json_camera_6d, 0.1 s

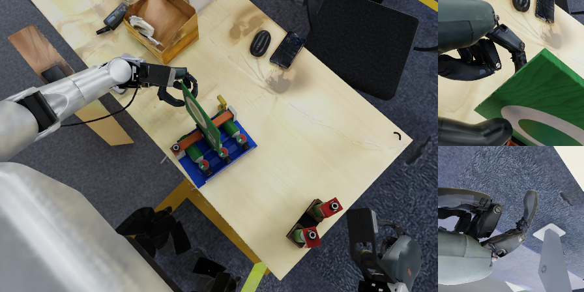R 329 193 663, -15 -15 98, 82 -57 4, 52, tips 23 91 131, 2 162 142, -23 94 76, -48 99 82, -69 120 74. L -85 -124 817, 54 83 18, -81 56 -18, 27, tips 20 -65 80, 9 -137 138, -18 -102 65, -33 -120 76, -54 -128 64. Camera 901, 0 -30 -95
{"right": {"position": [0.329, 0.193, 0.663], "rotation": [-0.555, -0.805, -0.210, 0.818, -0.574, 0.039], "gripper": 0.052, "thumb": [0.023, 0.091, 0.131], "index": [0.002, 0.162, 0.142], "middle": [-0.023, 0.094, 0.076], "ring": [-0.048, 0.099, 0.082], "little": [-0.069, 0.120, 0.074]}, "left": {"position": [-0.085, -0.124, 0.817], "rotation": [0.251, 0.046, -0.967, -0.806, 0.563, -0.182], "gripper": 0.027, "thumb": [0.020, -0.065, 0.080], "index": [0.009, -0.137, 0.138], "middle": [-0.018, -0.102, 0.065], "ring": [-0.033, -0.120, 0.076], "little": [-0.054, -0.128, 0.064]}}

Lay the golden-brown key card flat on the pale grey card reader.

{"right": {"position": [0.329, 0.193, 0.663], "rotation": [-0.553, -0.806, -0.209, 0.819, -0.573, 0.040], "gripper": 0.057, "thumb": [0.023, 0.091, 0.131], "index": [0.002, 0.161, 0.142], "middle": [-0.023, 0.094, 0.076], "ring": [-0.048, 0.099, 0.082], "little": [-0.069, 0.120, 0.074]}, "left": {"position": [-0.085, -0.123, 0.817], "rotation": [0.251, 0.048, -0.967, -0.806, 0.564, -0.182], "gripper": 0.034, "thumb": [0.020, -0.065, 0.081], "index": [0.009, -0.136, 0.138], "middle": [-0.018, -0.102, 0.065], "ring": [-0.033, -0.120, 0.076], "little": [-0.054, -0.128, 0.064]}}
